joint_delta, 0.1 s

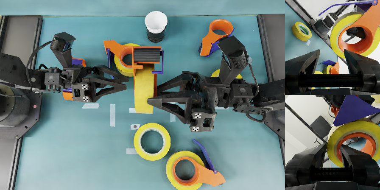R joints 6 -11 45 15 -35 29, -30 -15 295, 1 100 1, 76 -1 -65, 26. L joints 8 -9 61 12 -52 -59, 30 69 217, 0 -100 -2, -63 -2 78, 50. Camera -135 -4 679, 28 4 -96, 1 -100 -4

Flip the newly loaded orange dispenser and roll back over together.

R505511503497488499474 L496503494502496503499
